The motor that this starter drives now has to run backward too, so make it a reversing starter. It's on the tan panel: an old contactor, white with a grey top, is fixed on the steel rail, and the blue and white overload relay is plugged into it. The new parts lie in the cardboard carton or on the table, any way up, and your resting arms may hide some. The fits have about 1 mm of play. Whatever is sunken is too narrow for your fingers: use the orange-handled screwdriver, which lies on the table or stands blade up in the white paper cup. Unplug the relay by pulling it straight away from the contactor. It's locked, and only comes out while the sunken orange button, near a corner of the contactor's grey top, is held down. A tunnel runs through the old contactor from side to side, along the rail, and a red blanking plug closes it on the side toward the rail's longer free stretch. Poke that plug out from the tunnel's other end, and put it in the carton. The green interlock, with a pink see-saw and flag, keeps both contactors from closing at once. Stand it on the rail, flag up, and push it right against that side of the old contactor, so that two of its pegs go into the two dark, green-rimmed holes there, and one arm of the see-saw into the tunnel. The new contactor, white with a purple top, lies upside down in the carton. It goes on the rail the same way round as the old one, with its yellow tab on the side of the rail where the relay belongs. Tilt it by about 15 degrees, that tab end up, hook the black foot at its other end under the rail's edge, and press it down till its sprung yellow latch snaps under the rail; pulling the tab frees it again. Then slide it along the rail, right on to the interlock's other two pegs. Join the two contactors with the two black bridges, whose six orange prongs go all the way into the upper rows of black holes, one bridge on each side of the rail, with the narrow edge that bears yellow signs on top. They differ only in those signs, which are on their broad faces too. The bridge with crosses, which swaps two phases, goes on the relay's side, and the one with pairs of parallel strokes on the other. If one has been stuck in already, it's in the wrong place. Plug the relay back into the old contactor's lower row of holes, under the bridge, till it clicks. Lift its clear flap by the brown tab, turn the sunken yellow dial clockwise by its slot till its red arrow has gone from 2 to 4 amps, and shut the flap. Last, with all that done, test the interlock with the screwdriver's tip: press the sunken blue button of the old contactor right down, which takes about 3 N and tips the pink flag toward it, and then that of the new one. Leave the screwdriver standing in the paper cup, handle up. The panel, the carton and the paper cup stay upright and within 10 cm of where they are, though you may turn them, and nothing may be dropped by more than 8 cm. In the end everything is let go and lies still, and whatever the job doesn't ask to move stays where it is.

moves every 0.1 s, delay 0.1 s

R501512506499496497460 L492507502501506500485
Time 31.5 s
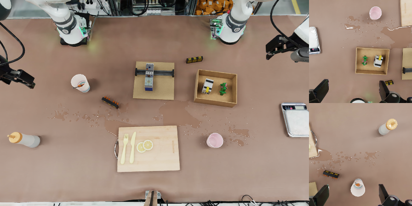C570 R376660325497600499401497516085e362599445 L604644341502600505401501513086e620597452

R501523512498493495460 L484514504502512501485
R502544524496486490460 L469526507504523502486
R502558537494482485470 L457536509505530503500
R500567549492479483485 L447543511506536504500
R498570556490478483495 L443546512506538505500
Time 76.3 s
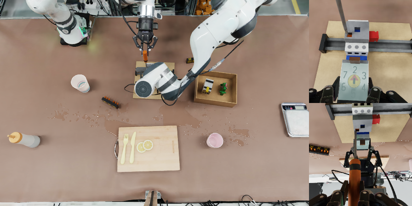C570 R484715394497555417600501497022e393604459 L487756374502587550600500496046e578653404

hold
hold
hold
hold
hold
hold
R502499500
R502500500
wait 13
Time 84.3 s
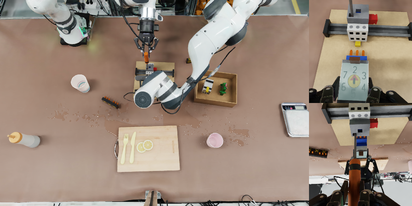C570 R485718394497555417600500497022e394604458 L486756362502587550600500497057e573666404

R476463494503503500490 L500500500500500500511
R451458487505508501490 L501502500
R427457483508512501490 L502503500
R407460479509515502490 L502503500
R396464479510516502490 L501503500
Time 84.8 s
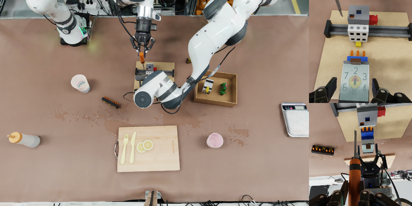C570 R470710386487559421599500484022e385601459 L486756362502587550600500497063e573665404

R393469482510516502490 L501489501
R394474484510516502490 L501476501
R396479486509517502490 L503457501500496498500
R397482487509517502490 L506440501500493495500
R398485488508518503490 L516438501500483489500
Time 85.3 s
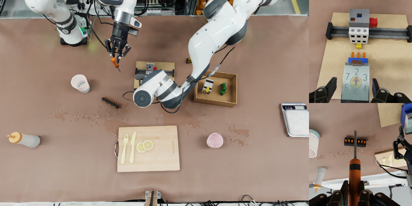C570 R439705377470564430593503463022e368596462 L486749362502587549600499498063e574663404

R399487489508518503490 L525442501500475484500
R400490489507518503490 L534455503501468480500
R401493490507518503490 L542467506502466478500
R405496491506517503490 L548477507502464477500
R409498493506516504490 L550481508502464477500
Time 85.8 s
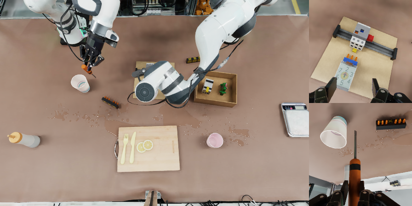C570 R405705367451566443581509441022e358596464 L495733360505587549592477533063e578651405

R427499496504512503490 L552483508501464477500
R443498499503508503490 L552484508500464477500
R465495503502503502490 L552485508500463477500
R479492506 L552487509499463478500
R488490507 L552489509498463478500
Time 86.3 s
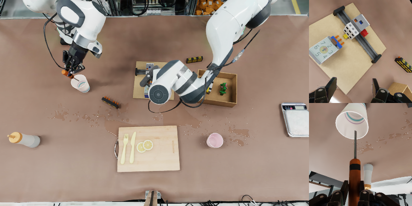C570 R387708364442566452571513431022e355596464 L512729359509585551559454567063e585640406

R490490506 L552491508498463478500
R490489506 L550493507497463478500
R490489506 L549495507496462479500
R491489506 L548497507496462479500
R494489505 L548499507496462479500
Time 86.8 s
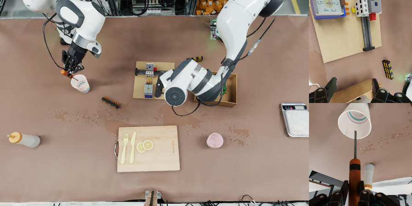C570 R386707365441566453572515432022e354596465 L530728358514584552510446584063e591631409

R497491503 L548500507495463479500
R499493502 L547501507495463479500
R501496500 L545503507494463479500
L544504507494462479500
R502501499 L544507507493462479500
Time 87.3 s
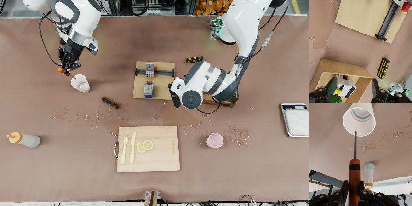C570 R384704366443566451573514433022e350596468 L548730358518583553459457580063e595625411

R502502498 L543509507493463479500
R501503498 L542513507493463479500
R501503498 L540516507492463479500
R501503498 L536521507492465479500
R501503498 L532525507492466480500
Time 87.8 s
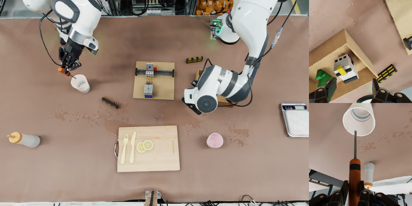C570 R384704366443566451573514433022e350596468 L564737357519581555419481556063e598623412

R501503498 L523524507493472484500
R501503498 L515523506494478487500
R502502498 L507516505495485493500
R502500498 L502510504496490496500
R502499498 L500505503497494499500
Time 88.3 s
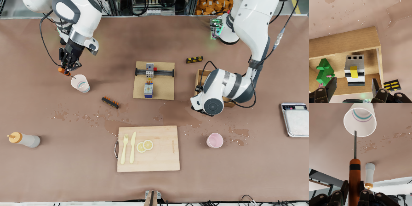C570 R384705366442566452573515433022e351596467 L570744358520581555407499537063e598623412

R503498497 L500502503498495500500
R502498498 L500502502498495500500
R502499499 L501502502498495500500
L500501503499496501500
L499500504499497501500
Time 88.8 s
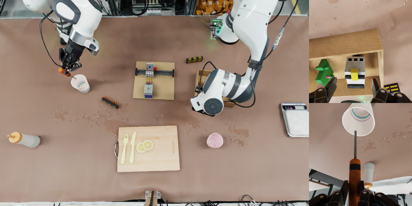C570 R385705365442566452573514433022e351596467 L570745358519582554406500533063e598623412

L499498503
L499496503
L500495502
L500496501
hold
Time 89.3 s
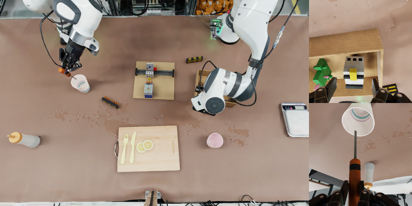C570 R385705365442566452573514433022e352596467 L570744359518582554405500532063e598622413

hold
hold
L500502499
L500502499
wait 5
R502512500502499500490
R504524499503499501490
R504539498506499501490
R502550498508500501490
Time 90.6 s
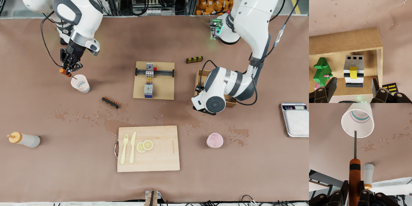C570 R386709366443567452573515434022e355596465 L570744359518582554405500532063e598622413

R500555496510501501490
R498556495510501501490
R498551493510501500490
R498546493509502500490
R498534494507502500490
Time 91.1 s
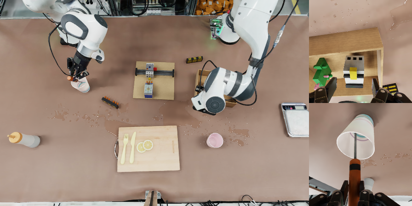C570 R386729365442571460574525437022e367597454 L570745359518582554405500532063e598622413

R499524496506502500490
R500517498505502499490
R500514499504501498490
R499512499504501498490
R497512499505501498490
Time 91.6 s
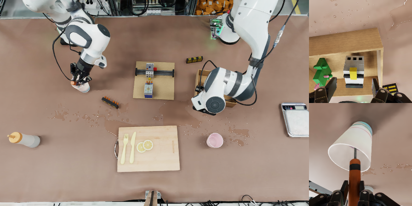C570 R387735364441572462573527438022e373599449 L570745359518582554405500532063e598622413

R497509499504501499490
R497507499504501499490
R498504500503501499490
R498503500503501499490
R498502500503501499490
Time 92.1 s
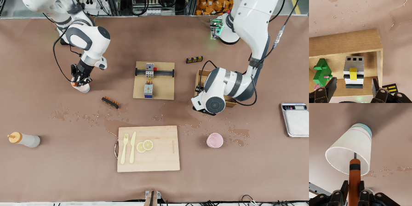C570 R386737364441572463573528437022e374599448 L570745359518582554405500532063e598622413

R498502501503501498490
R498502500503500499490
hold
hold
hold
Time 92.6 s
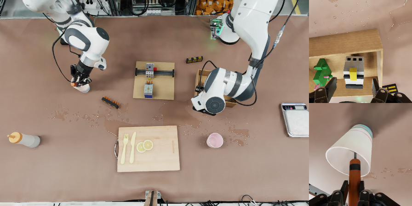C570 R386737364442573465573528438022e374599447 L570745359518582554405500532063e598622413

hold
hold
R500500500500500500524 L504508507
R500500500500500500524 L508516513
R500500500500500500524 L509521517
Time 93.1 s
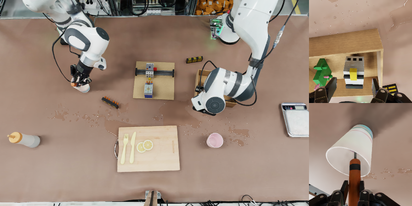C570 R386737364442574465573529438035e374599447 L571746360518582555405500532063e598622413

R500500501500500500516 L510524518
R500500501500500500505 L508523517
L507520515498500500500
L506518514
L505517513
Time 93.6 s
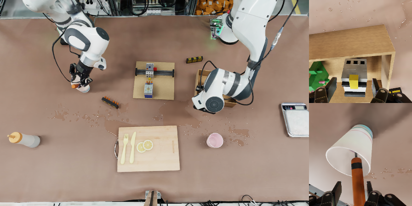C570 R386737364442574465573529438046e374599447 L573753364519581555405500532063e598623412

L504512510
L502508508
R505494503 L501504505
R510487506 L500503504
R518478510 L500503504
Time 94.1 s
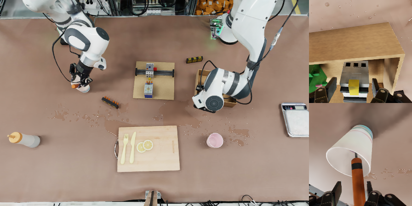C570 R386737364442574466573529438046e374599448 L574755366519581555405500532063e598623412

R523468513 L500503504
R522466514 L500502504498501500460
R518467513 L500499504499501500460
R509475510 L500497503499501500460
R502482507 L500495502499501500460
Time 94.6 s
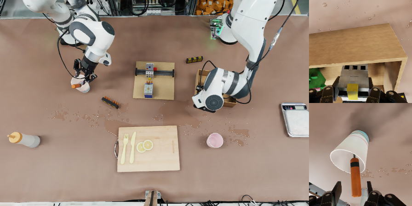C570 R394730367442574466573529438046e373598451 L574757366518582554405500532046e598623413

R498487505 L501496502499501500460
R497490505 L501496501500500500460
R498492505 L501496500
R500494505 L501497499
R500497504 L501498500
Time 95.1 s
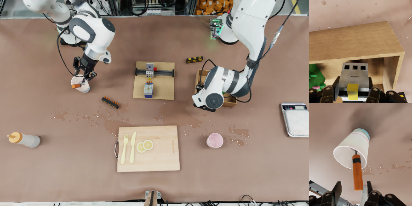C570 R394727368441573466573529438046e371598452 L573756367518583553405500532046e598622414

R499500504
R498501503 L502487500
R498502501 L502474500
L502465500
L502460500
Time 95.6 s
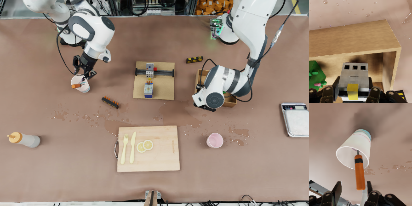C570 R394727369441573466573529438046e370597453 L573752367518583553405500532046e599620415

R501500498 L502470500
R501500498 L503483500
R501500498 L503494501
R501500498 L504501501
R501500498 L503502501
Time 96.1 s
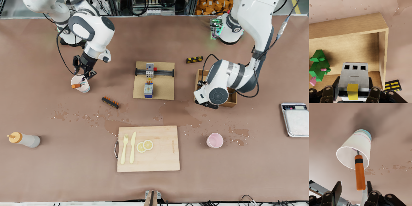C570 R394727369441573466573529438046e370597453 L573744367517583553405499532046e600616418

R501500498 L503502500
R501500498 L502501499
R501500498 L502501498
R501500498 L501501498
R501500498 L500501497
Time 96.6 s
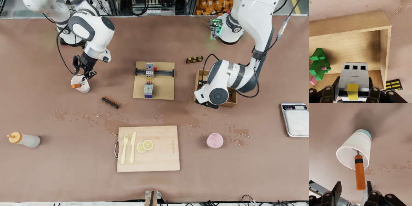C570 R394727369442574466573529438046e370597453 L574744367518582554405500532046e600616418

R501500498 L499502497
L499502497
L499501497
L498501497
L499500498
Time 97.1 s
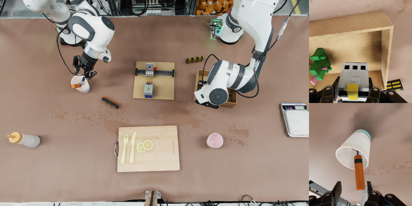C570 R394727369442574466573529438046e370597453 L574745367518582554405500532046e600617418

hold
hold
hold
hold
R511498497502501494512 L495489499499499505490
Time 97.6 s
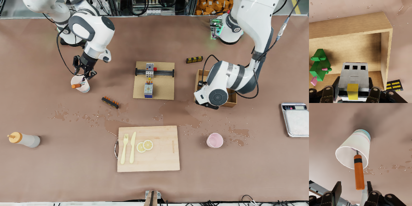C570 R394727369442574465573529438046e370597453 L574745367518582554405500532046e601617418

R523496494503502488512 L490478497499498510490
R544490490507504478511 L481463494498496521490
R559484487511505471500 L473450494497493531490
R569478484513506467500 L469443494496492538490
R573476481514506465500 L469443494495491540490
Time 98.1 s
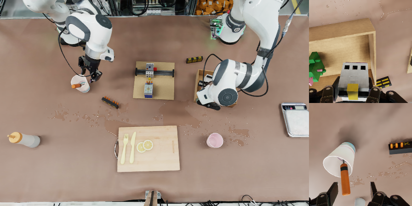C570 R414723365467592478575511435058e369597453 L566733361492585553407475526046e606613421

R575477481515507465500 L469449497495490540490
R576479482515507465500 L469455499495490540490
R577483481516507466500 L468461498495490540490
R578487479517507468500 L467465497495490540490
R579491477518507469500 L467467495495489540490
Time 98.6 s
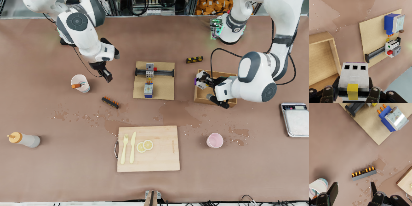C570 R439713361511599497568490427058e370598450 L556718358451573547424437519046e613608426

R581493475519506470500 L468467495495489539490
R581493476521505470500 L469467494496489539490
R583492477522505470500 L470468493496489539490
R585491478523504469500 L470471491496488539490
R586490479523504469500 L470476489497488539490
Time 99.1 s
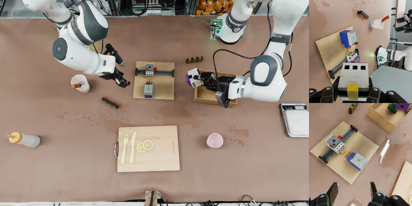C570 R471705353556581519552483416058e382605437 L543705355415537537466407515046e618610423

R587489479524503468500 L471483487498488540490
R587489479524502468500 L471487485498488540490
R585489480524501469500 L472494483499488538490
R582490480524501470500 L474500482499487536490
R568493483520500475500 L479505483500489529490
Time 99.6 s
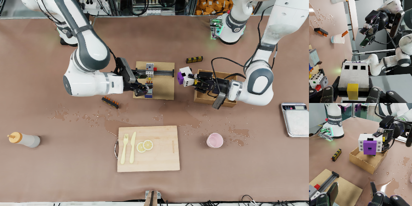C570 R499698347583545533541490409058e391618422 L532700352404494527510401514046e619617413

R555496486516499480500 L484508483500490523490
R536499492510498487500 L491506484499492515490
R522499496506498492500 L496502485499494509490
R513498499504498495500 L499498487499495505490
R510497501504499497500 L500495489499495503490
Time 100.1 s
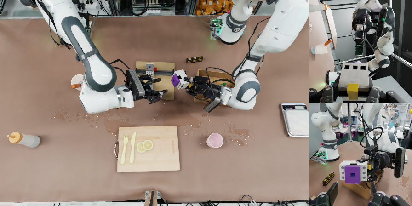C570 R508697343587532537541493409058e395627413 L529703350405479524524404514046e620625405

R508498503504499497500 L500495491499495502490
R508500503504499498500 L499497493500495501490
R507503503504499498500 L500498495500495501490
R505504501503500499500 L500500498500496500490
R503503499
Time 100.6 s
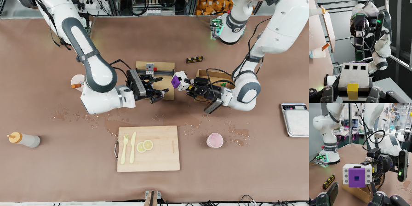C570 R510697344588529538541494409058e395629412 L529702348405477521526405516046e620626404

R501502499 L500503502
L499502502
R500498500
R500498501
L500498501
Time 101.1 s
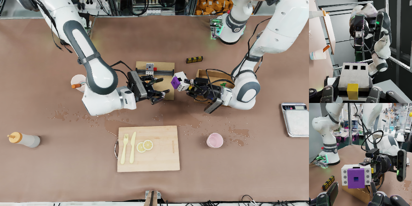C570 R511697344588528538541495409058e396630412 L529703348405477520526405515046e620626405

L501498501
L501498501
hold
hold
hold
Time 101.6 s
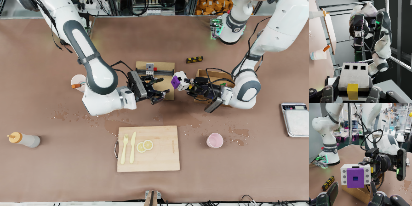C570 R511697344588528538541495409058e396630412 L529702348404478520525405516046e620625405

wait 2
R507504506
R516507510499500501500
R520509512
R522512511
R521513509
R519513506
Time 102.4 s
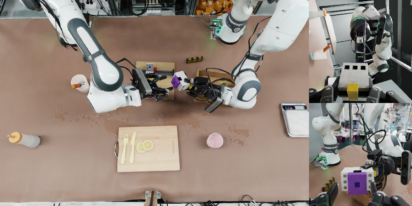C570 R517698349587529539542494410058e398630413 L529702348404478519525404516046e620625405

R517512504
R517511502
R513509499
R509507497
R507506495
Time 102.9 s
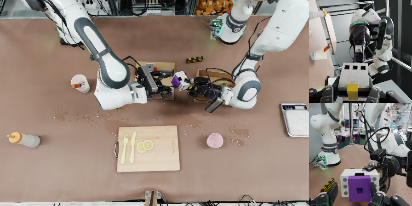C570 R520700351587529539542495409058e399631413 L529702348404478519525404516046e620625405

R506505494
R505505494
R505505494
R505504495498501500460
R505503497498500500460
R504502498499500500460
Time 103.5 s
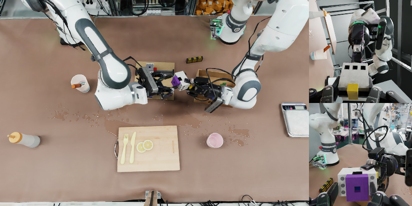C570 R521701349588530537541494409041e400632413 L529702348404478519525404516046e620625405

R502501502499499500460
R501500503500499500460
R500500503500499500460 L498500500
R500500503500499500460 L498500500
R500500503 L498500500
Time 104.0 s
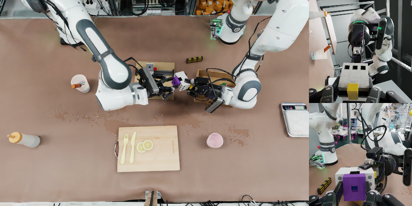C570 R522702349588530537541494409040e400632413 L529702348404478519525404516046e620625405

R500500503 L498500500
R500500503 L498500500
R500500503 L498500500
R500500503 L498500500
R500500503 L498500500
R500500503 L498500500
R500500503 L498499500
R500500503 L498499500
R501500502
R501500502
R501500502
R501500502
R501500502
R501500502
R501500502
R501500502
R501500502
R501500502
R501500502
R501500502
R501500502 L499499499499500500518
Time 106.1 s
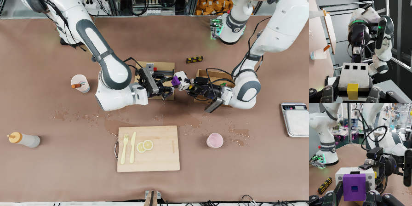C570 R521701349588530538541494409040e401632413 L529702348404478519525404515046e620625405

R501500502 L499499499499500500518
R501500502 L499499499499500500518
L500501499500500500512
R496499493 L504504500
R493497488 L506506500
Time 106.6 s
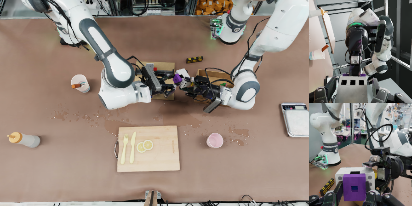C570 R523702352587530540543495410040e401633413 L527701348405477521526405516064e620625405

R493497487 L506506500
R495497491 L506504500
R498497496 L505502500
L503499501
R502499503 L502498502
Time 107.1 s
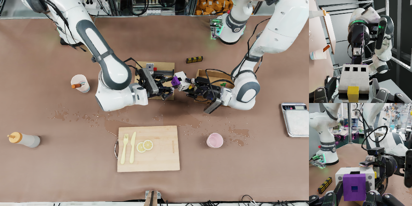C570 R521702349588530538541494409040e401633413 L528703348405478520526405516064e620626404

R502499503 L501498502
R502499503 L514501500
R501499502 L526504497
L537510499496500496500
L543517502492500492500
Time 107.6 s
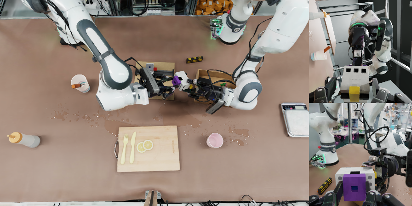C570 R522702350588530538541494409040e400632413 L533704346404478519525404516064e621625405

R488504505499501504490 L521521515483500485500
R478509510499501509490 L497521527476501478500
R459519520499502517490 L476521538470502472500
R443525529500503524490 L465519545467504468500
R430529536500506529490 L464517549466506466473
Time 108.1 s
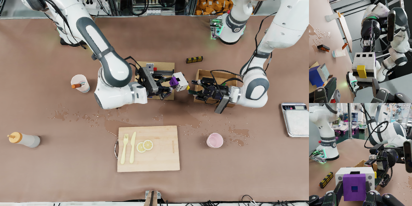C570 R516707351584540536541496409040e399628416 L535714351402505520503408538064e620619412

R422529541500507531490 L468518549466507466473
R419528545499509531490 L473519547467509467475
R417529546499509531490 L476520545467511468489
R417529546499510531490 L477521542469514469500
R417530546498511530490 L477521539470516469500
